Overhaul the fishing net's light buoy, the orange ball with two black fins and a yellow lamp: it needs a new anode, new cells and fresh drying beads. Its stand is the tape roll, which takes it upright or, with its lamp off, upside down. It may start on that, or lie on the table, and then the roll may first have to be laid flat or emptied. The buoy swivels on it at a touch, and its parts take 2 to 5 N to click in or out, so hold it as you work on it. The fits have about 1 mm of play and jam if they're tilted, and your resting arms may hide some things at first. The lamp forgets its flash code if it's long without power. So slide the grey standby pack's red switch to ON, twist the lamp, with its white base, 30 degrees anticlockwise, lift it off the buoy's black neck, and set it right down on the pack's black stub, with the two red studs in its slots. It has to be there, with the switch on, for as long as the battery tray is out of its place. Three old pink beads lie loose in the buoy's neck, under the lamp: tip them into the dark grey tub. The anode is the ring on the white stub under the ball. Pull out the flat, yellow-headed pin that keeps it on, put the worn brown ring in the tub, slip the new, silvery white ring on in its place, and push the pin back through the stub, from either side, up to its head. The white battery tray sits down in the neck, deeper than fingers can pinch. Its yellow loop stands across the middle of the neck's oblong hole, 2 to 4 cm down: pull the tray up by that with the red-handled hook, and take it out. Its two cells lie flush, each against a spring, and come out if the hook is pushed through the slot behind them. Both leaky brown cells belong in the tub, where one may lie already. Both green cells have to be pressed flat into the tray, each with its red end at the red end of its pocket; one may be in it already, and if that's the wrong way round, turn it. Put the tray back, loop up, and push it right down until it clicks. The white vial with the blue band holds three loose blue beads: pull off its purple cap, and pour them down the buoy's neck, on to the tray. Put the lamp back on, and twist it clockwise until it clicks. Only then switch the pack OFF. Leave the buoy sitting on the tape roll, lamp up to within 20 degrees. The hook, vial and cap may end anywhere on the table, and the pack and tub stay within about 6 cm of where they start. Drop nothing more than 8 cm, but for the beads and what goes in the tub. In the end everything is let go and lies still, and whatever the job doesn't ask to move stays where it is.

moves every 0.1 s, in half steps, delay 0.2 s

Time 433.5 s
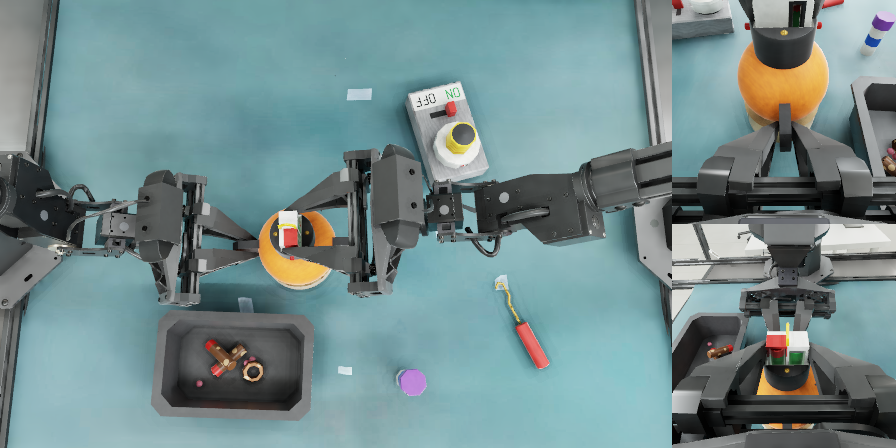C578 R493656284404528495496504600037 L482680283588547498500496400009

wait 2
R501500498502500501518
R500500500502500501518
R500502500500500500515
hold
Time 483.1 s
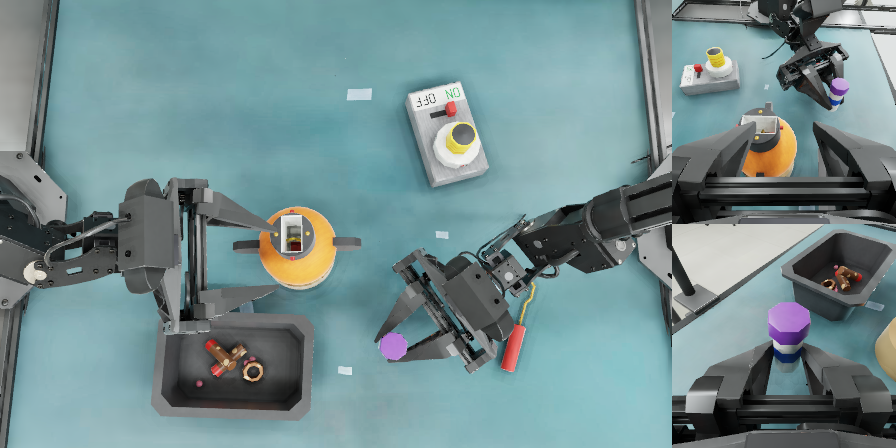C578 R520679253423535447443499582023 L492652274592539507508499400055

R481442530498524501490 L565462463503484490500
R486456519498518501490 L545472469500490494500
R483450522499520504490 L520482483499496496500
R480446525499522504490 L506488493
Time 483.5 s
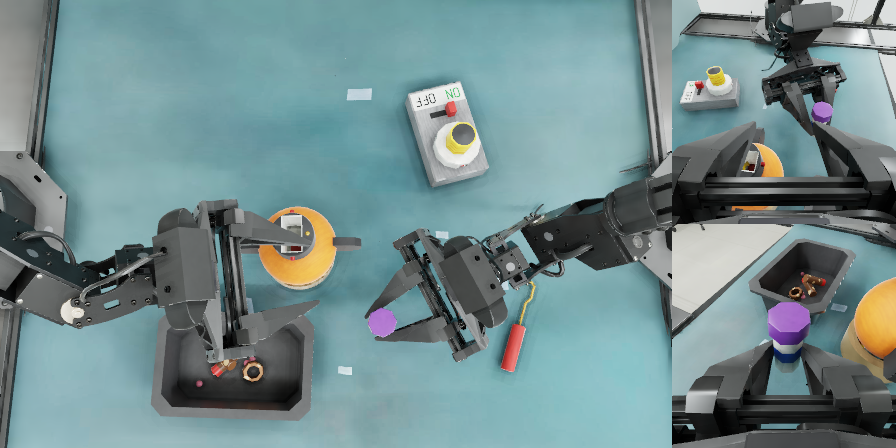C578 R517673260416536459456500590023 L502648270592535515516500401055

R478440525499522504490 L501490496
R485452510497514503490 L500492494
R484454506498512506490 L500490494
R484456504498510506490 L499490496
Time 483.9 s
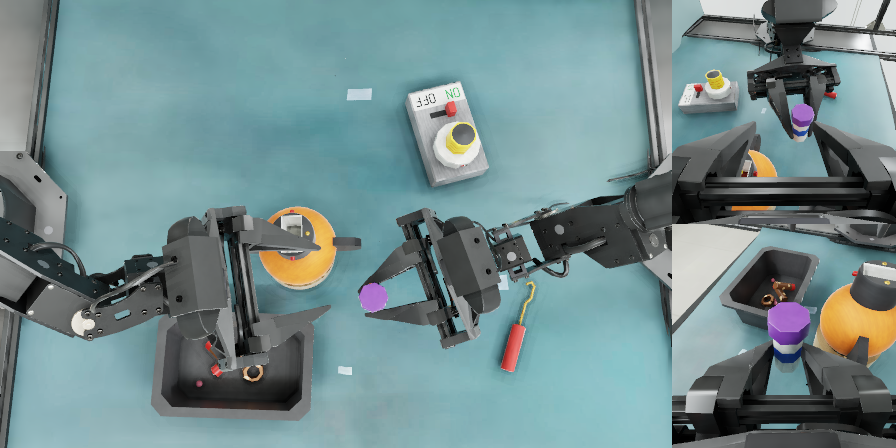C578 R514668267412538472470500595023 L503647270592535516517500402055

R482456505498510506490 L499492496
R483456501498508508490 L499492496
R486460498498506508490 L500490494
R489462495498504506490 L500492494
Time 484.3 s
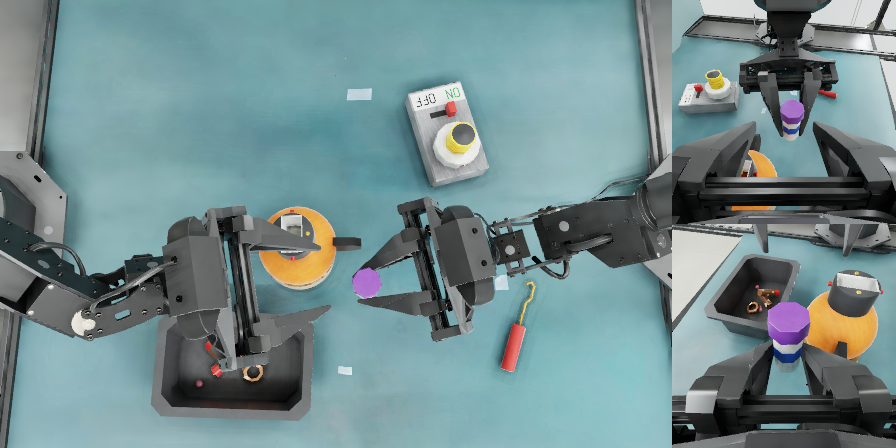C578 R512665270410538479477499597023 L503647270592535516517500402055

R488460497498504506490 L500492494
R487460496498504506490 L499492496
R487462494498504508490 L499490496
R490466491498502508490 L499490496
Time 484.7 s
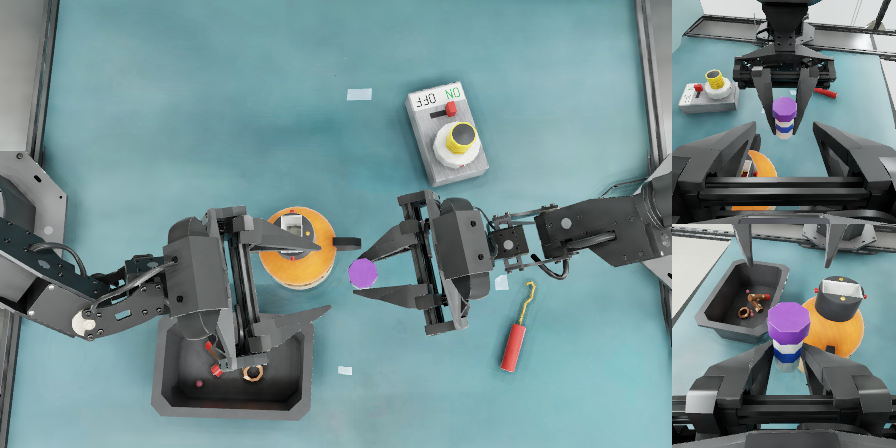C578 R511663272409538483481499598023 L503647270592535516517500402055

R491470487498500508490 L500490494
R492472483498498508490 L500490494
R494472484500496508490 L500490494
R494472484500496506490 L499490496
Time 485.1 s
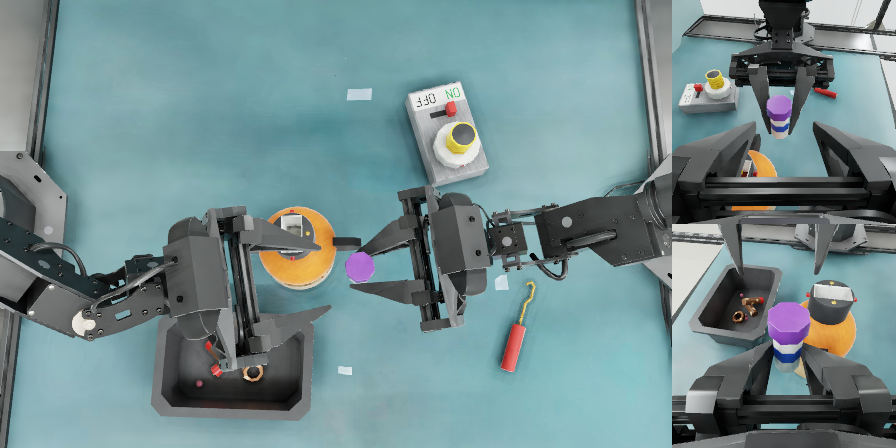C578 R511662273409538485484500599023 L503647270592535516517500402055

R494474484498496506490 L499490496
R494472484498496508490 L499490496
R494472484500496508490 L499494496
R494472486498496508490 L499492496
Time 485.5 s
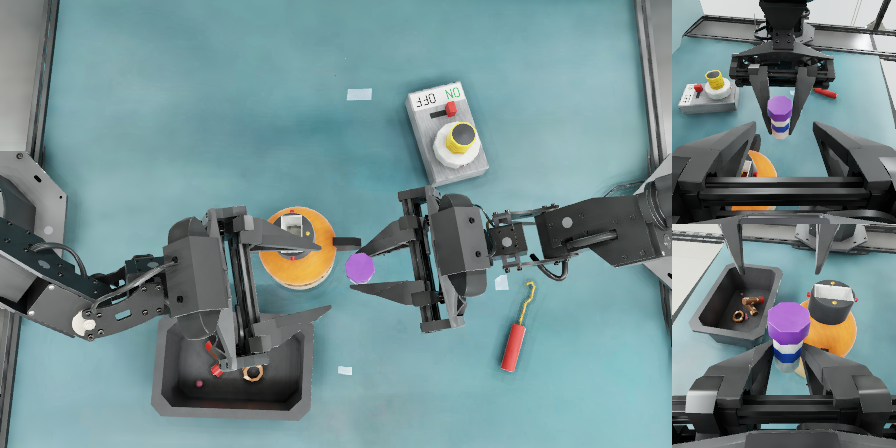C578 R511662273409539485483499599023 L503647270592535516517500402055

R492472483498496508490 L497494495
R494472486498498508490 L497494495
R494472486498498508490 L499492498
R492472485498496508490 L499494498
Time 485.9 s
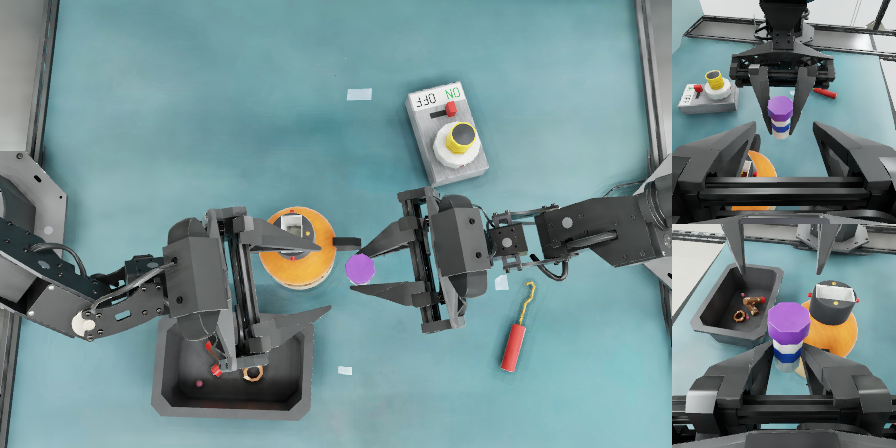C578 R511662273409538485483499599023 L503647270592535516517500401055

R494472484500496508490 L499494498
R494472486498496508490 L499492498
R494472486498498508490 L499494498
R494472486498498508490 L499494498
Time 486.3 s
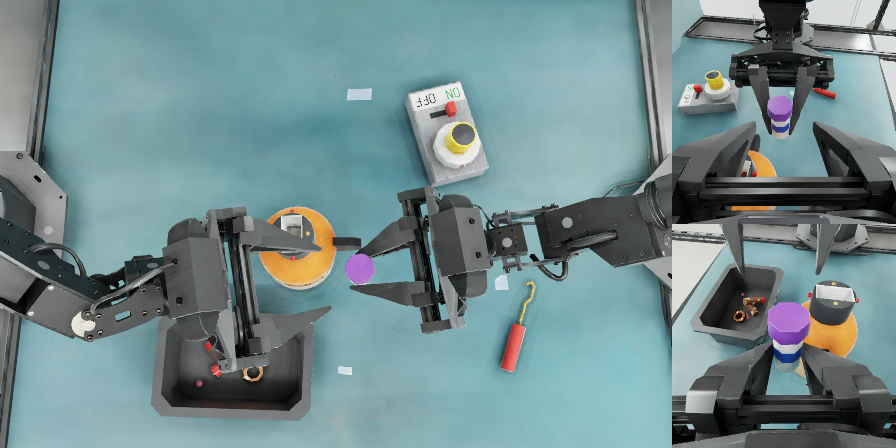C578 R511662273409538485483499599023 L503647270592535516517500401055

R494474486498498508490 L499494498
R494472486500496508490 L499494498
R492472483500496508490 L499492496
R494474484500496508490 L499494498
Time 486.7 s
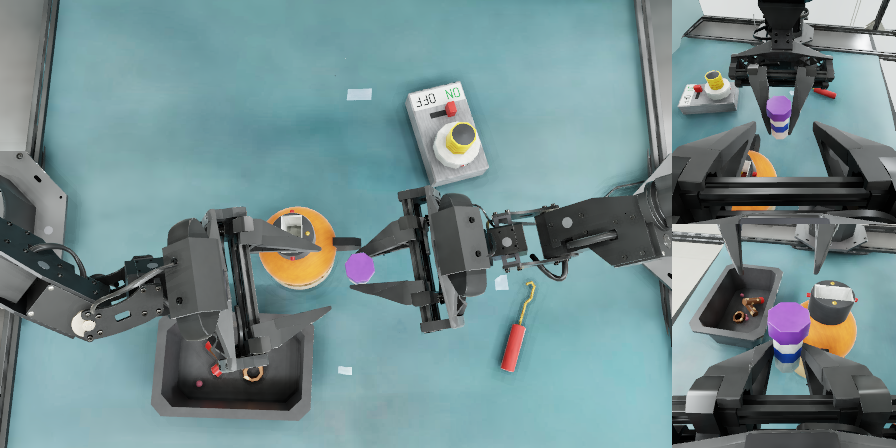C578 R511662273409538485484499599023 L503647270592535516517500401055

R494474484498496508490 L498494499
R494474484498496508490 L499494498
R494474484498496508490 L499494498
R494474486498496508490 L499494498
R494474486498498508490 L498494499
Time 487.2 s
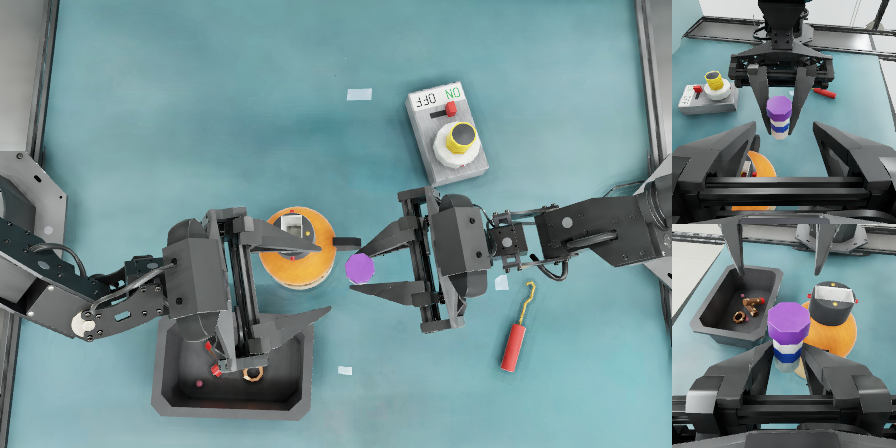C578 R511662273409538485483499599023 L503647269592535516517500401055

R496476486498498506490 L498494499
R494476486498498506490 L499492498
R494476484500496506490 L499494498
R494474484500496506490 L499494498
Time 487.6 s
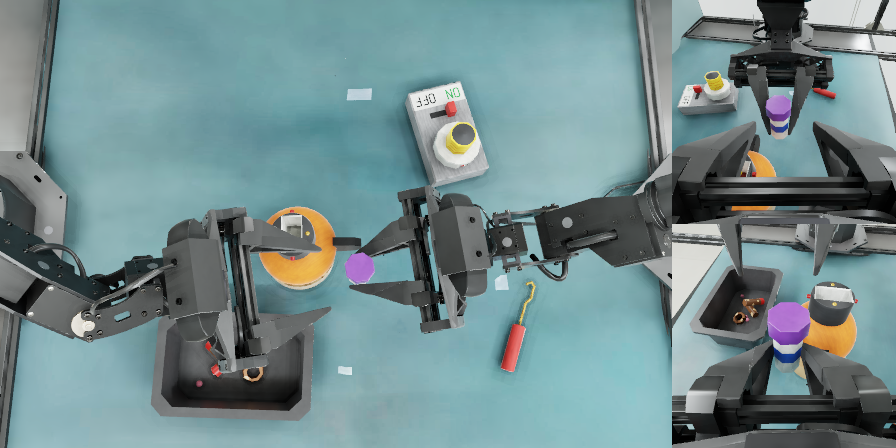C578 R511662273409538485484500599023 L503647269592535516517500401055

R494474486498496508490 L498494499
R494472484498496508490 L499494498
R494474484498496508490 L503502503499502498500
R494474486498496508490 L508510507500502494500
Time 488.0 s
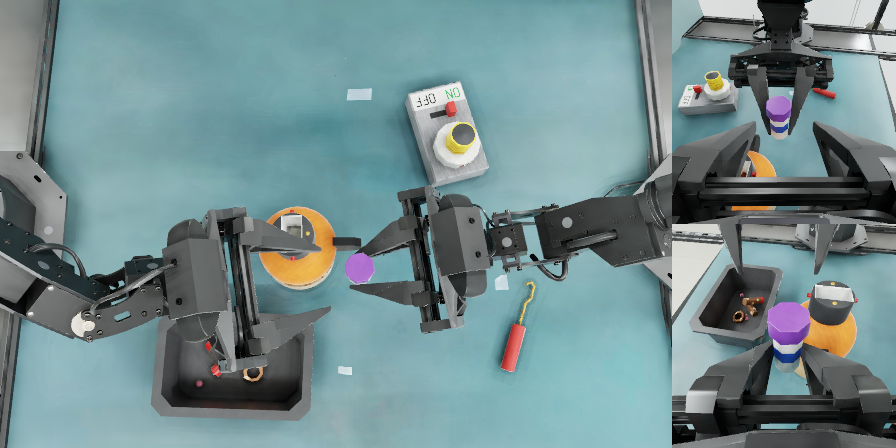C578 R511662273409538485483499599023 L503647269592535516517500401055

R494474486498498508490 L513518514500502494500
R493474488498498508490 L511530520
R494474486498498508490 L514530523502500499500
R494474486498496508490 L515528521
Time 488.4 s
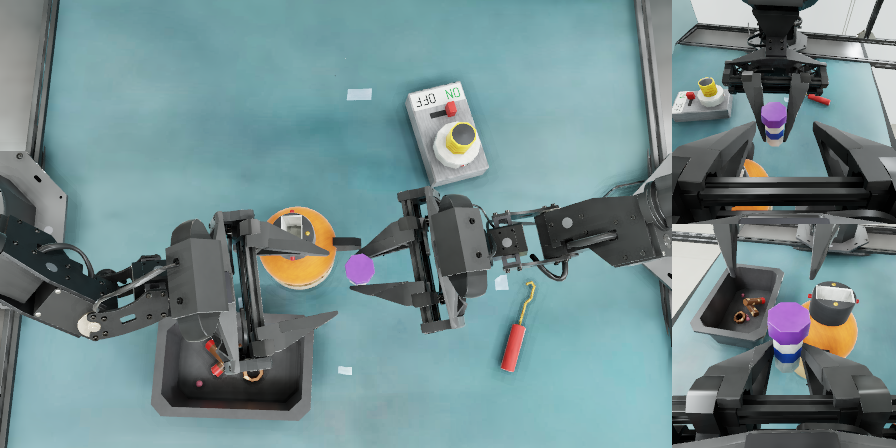C578 R511662273409538485483499599023 L505648269594530513514498401055

R494474486498496506490 L517526520
R494474486500496506490 L520520516
R493474488498498508490 L516510511
R493472488498498508490 L516506511
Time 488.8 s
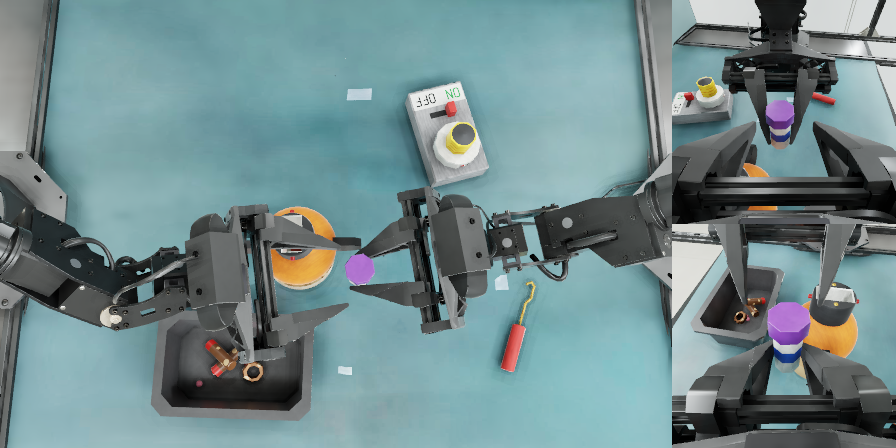C578 R511662273409538485483499599023 L508652271594530513514499401055

R494472486498498508490 L518506510
R494474486498498508490 L520508510
R494474486498496508490 L518506510
R494474484500496506490 L516506511
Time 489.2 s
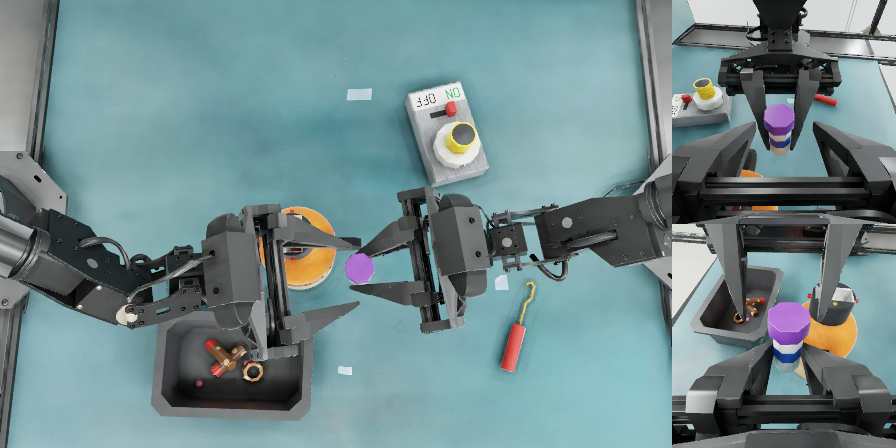C578 R511662273409538485484500599023 L511653271594530513514500401055

R494474486500496506490 L516506511
R494472486500496508490 L513506512
R494472486498496508490 L510502509
R493474488498498508490 L504500507
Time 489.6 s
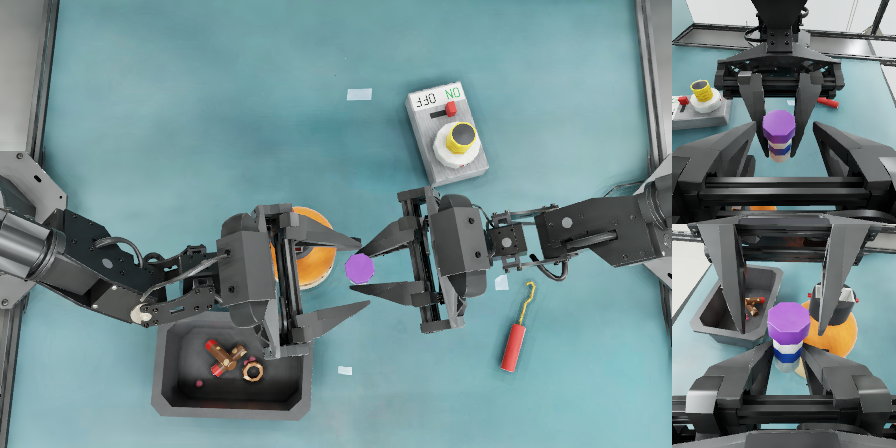C578 R511662273409539485483499599023 L514653272594531513514500401055

R494474486498498508490 L502500509
R493474488498498508490 L502502509
R494474486498496508490 L502500509
R494474486498496508490 L502502509
